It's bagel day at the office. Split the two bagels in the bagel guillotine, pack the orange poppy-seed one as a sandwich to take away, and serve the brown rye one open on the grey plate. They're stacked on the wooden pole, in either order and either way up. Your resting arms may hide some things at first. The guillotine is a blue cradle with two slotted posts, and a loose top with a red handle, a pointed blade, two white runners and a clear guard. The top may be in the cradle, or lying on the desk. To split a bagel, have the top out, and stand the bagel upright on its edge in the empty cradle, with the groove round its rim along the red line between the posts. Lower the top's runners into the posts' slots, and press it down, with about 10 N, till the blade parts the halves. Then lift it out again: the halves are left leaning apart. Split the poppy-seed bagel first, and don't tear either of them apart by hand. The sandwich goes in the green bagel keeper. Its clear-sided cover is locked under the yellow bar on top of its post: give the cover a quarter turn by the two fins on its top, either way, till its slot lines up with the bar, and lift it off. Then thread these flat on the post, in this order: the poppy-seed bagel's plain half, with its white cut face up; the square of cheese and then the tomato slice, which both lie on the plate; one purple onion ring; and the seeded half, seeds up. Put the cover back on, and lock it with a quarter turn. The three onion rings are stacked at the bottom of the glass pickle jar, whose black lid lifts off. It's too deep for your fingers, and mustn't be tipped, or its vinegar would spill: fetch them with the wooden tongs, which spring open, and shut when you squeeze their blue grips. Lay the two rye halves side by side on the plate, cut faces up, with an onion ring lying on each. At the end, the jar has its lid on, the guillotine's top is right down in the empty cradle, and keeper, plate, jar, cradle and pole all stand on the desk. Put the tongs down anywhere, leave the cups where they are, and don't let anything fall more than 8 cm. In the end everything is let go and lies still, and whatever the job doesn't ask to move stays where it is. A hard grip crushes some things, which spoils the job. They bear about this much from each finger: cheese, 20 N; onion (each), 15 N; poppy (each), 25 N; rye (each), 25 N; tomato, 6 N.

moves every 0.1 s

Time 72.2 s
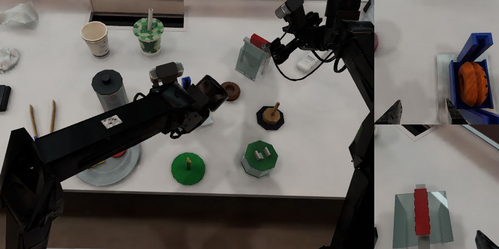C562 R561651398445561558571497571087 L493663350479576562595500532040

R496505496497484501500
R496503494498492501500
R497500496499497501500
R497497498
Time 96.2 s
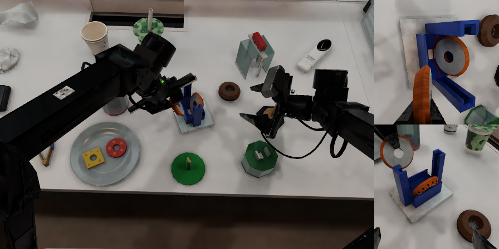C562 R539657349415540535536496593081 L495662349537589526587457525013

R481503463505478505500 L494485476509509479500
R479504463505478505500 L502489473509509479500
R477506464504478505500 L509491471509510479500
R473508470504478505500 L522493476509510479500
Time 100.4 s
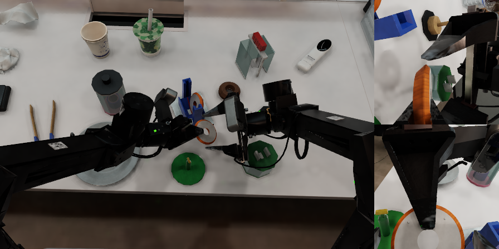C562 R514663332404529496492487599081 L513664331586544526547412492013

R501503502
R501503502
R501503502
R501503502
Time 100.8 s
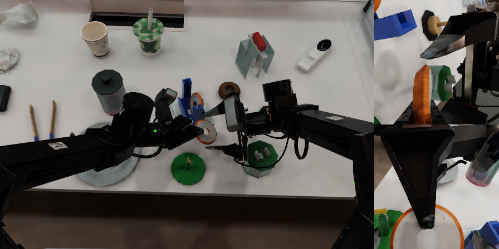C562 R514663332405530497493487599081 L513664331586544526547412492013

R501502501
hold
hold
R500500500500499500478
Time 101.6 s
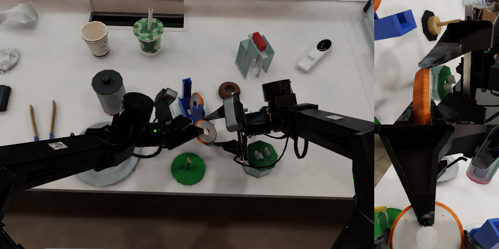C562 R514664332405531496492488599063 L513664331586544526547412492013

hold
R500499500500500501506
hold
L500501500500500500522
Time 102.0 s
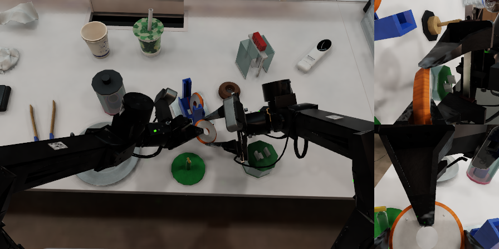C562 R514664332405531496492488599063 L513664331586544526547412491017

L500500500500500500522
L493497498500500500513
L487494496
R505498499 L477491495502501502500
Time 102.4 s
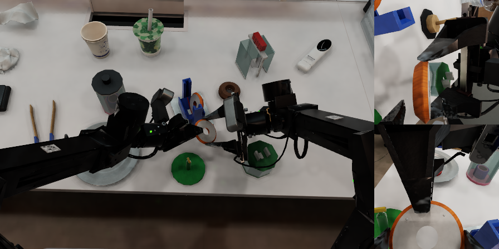C562 R514663332405530496492487599063 L511662330586543526547412491034

R511497500 L470490494505502505500
R513493494499500494500 L466495494509504509500
R510490488499499490500 L465502494512506512500
R496493480499499484500 L465511494514508513500
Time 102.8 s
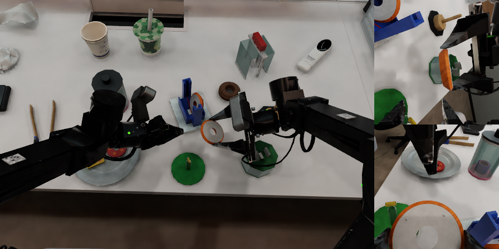C562 R518661331406534496492490599063 L499659328583548527554418480034

R483499475498499480500 L466515495514508513500
R474503474497499478500 L467518496514508513500
R475507477496501478500 L468518497514508513500
R486506488497502485500 L480512498510505509500
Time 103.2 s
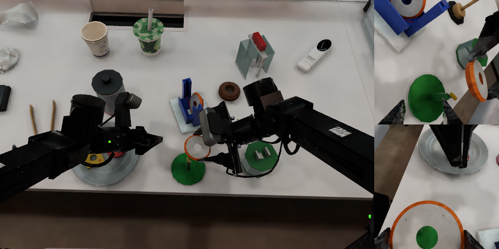C562 R509661321417556491486494599063 L487664327578556529563432462034

R491509493498502487500 L482511498509505508500
R492513494499502487500 L481511500509505508500
R489514492499501486500 L479513500508504509500
R495510496499502491500 L487509499505503506500
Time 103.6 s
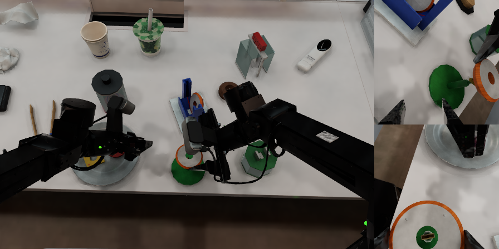C562 R504665317427567490485498599063 L480667326574559531566443451034

R500505501500502495500 L489507500505502505500
R502502502 L488507500505502505500
R502501502 L488507500504501505500
R502501502 L489507500503501504500
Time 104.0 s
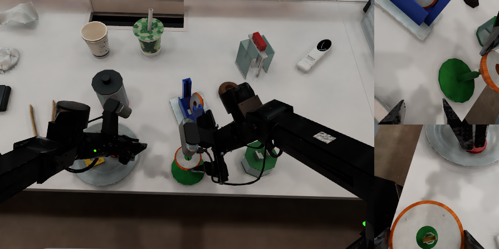C562 R504666316429569490486499599063 L477669325572561532567449445034

R502501502 L490506500503501504500
L490506500503501504500
L491506500503501504500
L492506500502501503500
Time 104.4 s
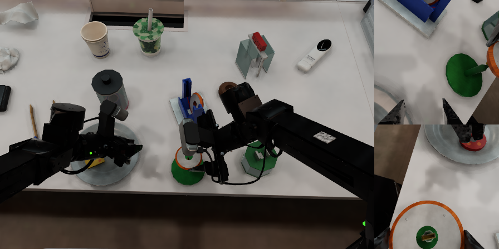C562 R504666316429570491486499599063 L474670325571562533567455442034

L494504500
L497503500
L499502499
L499502499
L499502500
L499503500
L499502499
L499502500
hold
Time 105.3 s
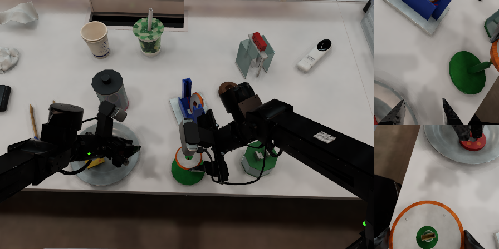C562 R504666317430570491486499599063 L472670325570563533568456441034

hold
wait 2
R500502500499500499500
R500503500497501498500
R500508500
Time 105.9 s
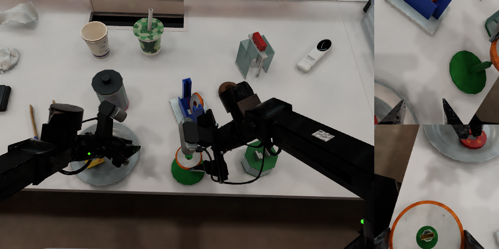C562 R504667317430571491487500599063 L472671325570563533568456441034

R500513499
R500519500
R500523501
R500523501
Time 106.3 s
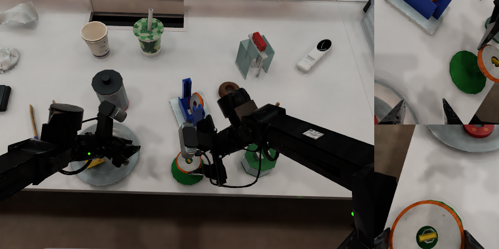C562 R504674317431572490488502599063 L472671325570563533568456441034

R499519501
R499515501
R499509501
R500508500
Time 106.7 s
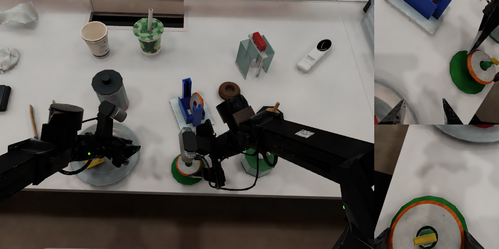C562 R504679317431572490488502599063 L472671325570563533568456441034

R500508500
R500509500
R500509500
R500509500
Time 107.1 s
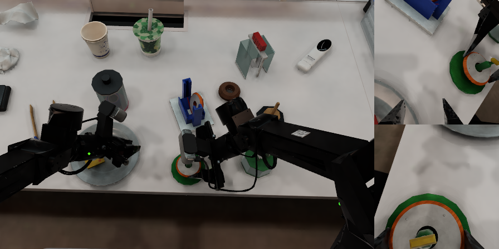C562 R504682317431572490488502599063 L472671325570563533568456441034

R500509500
R500506500
R500503500
hold
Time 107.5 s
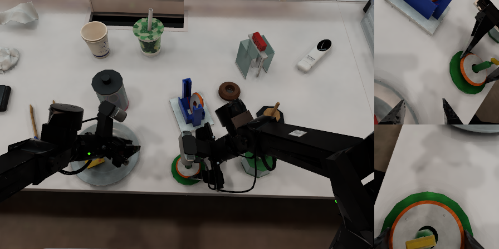C562 R504683317431572490488501599063 L472671325570563533568456441034

hold
hold
hold
hold
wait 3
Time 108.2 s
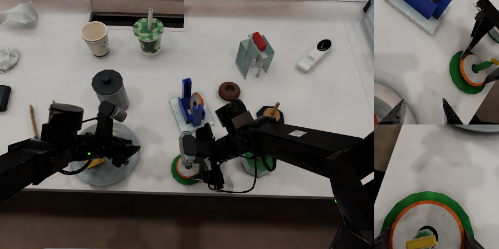C562 R504683317431572490488501599063 L472671325570563533568456441034

R500500499500499500517 L490502498503502503528
R500500499500499500517 L481504497505505505528
R504495500500500500511 L471505494508508507517
R509491500 L466505492509511507500
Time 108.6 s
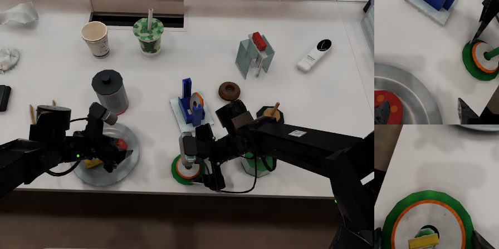C562 R505683317431572490487502599079 L464672325567566535568465436062

R509489500 L473503492508510505500
R514484501500501501500 L474503491508511506500
R519480501500502501500 L471502490509512507500
R517481501 L474502491508510506500
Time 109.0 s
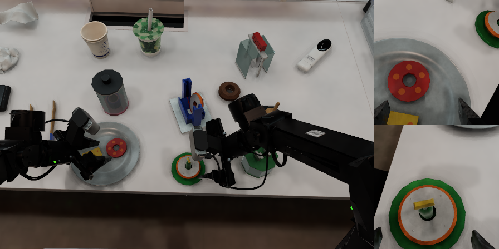C562 R511678318431572492490501600079 L452674322564569534563478426062

R523486499500504500500 L476501492508511505500
R529488498500507500500 L475502493509511504500
R531488498500508500500 L475503494508511505500
R518493498500504500500 L487501494505508502500
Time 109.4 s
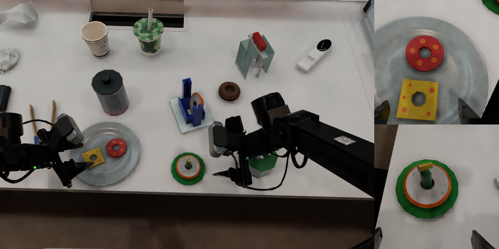C562 R521674319431572499499501600079 L441675321562571534556490418062

R514495498499503501500 L495503497504507501500
R515495498499503501500 L498506499504505501500
R516494498500503501500 L498507500504505501500
R512495498500502500500 L498507501503504501500
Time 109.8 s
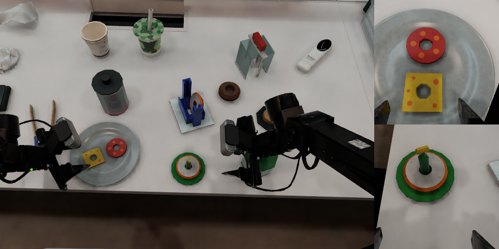C562 R526673319430572501503501600079 L440677321562571533552495414062

R509496497500502500500 L499506500502503501500
R508497498 L499505499502503501500
R508497498500502501500 L498505499
R508497498 L498505499502502501500
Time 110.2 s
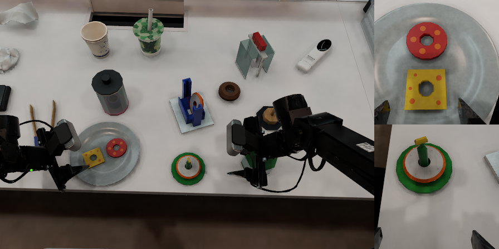C562 R530672318431572504506501600079 L439679321562571533548499413062

R507496498500502501500 L498505499
R506497498 L499504500501502500500
R503498498 L500503499
R501498498
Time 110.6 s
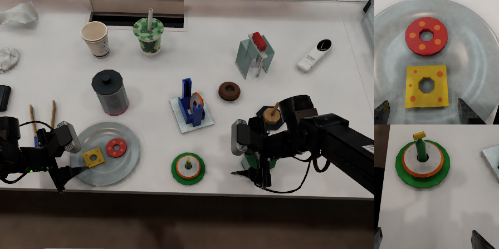C562 R532672318431572505508501600079 L438681321561572533547501412062

R499498498
R499498499
R499498499
R499498499
R500498499
hold
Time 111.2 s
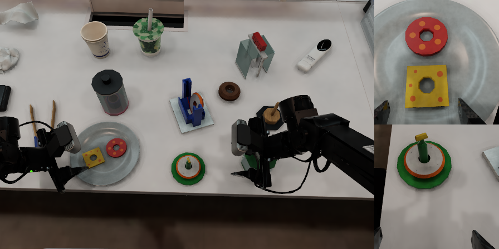C562 R532671318430571504508501600079 L438681321561572533547501412062

hold
hold
hold
hold
L504504501
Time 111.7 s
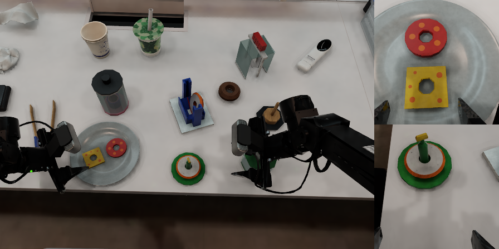C562 R532671318430571504508501600079 L439681321562571533547500412062

L508507503
L509508504
L504504504
L502504504
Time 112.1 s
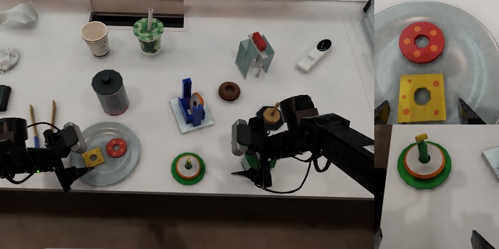C562 R532671318430571505508501600079 L441683321563570532546499411062

L503506504
L503507504
L503507505
L503507505
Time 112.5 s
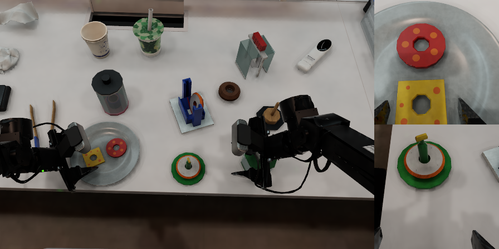C562 R532671318430571505508501600079 L443685322563570532546499411062

L501505504
L499503503
L498501502
L498501502
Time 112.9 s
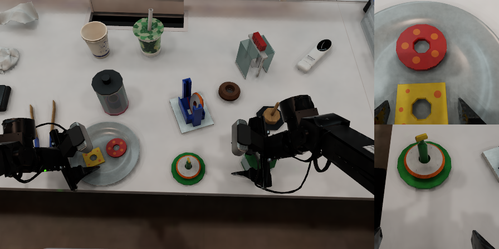C562 R532671318430571505508501600079 L444685323563570532546499411062

L498501501
L498502501
L499501501
hold
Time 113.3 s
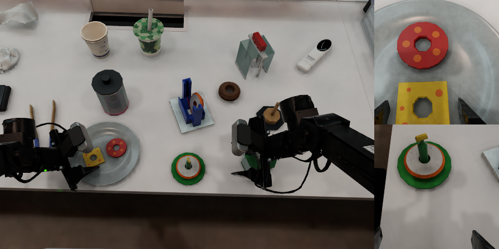C562 R532671318430571505508501600079 L443686323562571533547500412062

hold
hold
hold
L500500500501500500480
